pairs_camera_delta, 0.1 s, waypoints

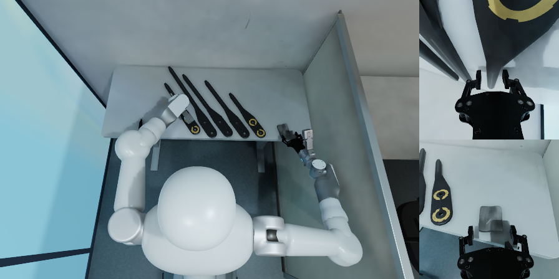R 439 -19 1261, -23 -63 74, 97 -22 11, 70. L -186 -222 1358, -13 -20 97, -82 58 1, 39. Camera 1202, 2 -38 -93

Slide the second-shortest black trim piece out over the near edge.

R: position x=+0 y=+0 z=+0 rotation rx=+0.1 ry=-0.1 rz=+0.0 grip=+1 | L: position x=+2 y=+2 z=+4 rotation rx=+0.0 ry=-0.4 rz=+0.1 grip=-1
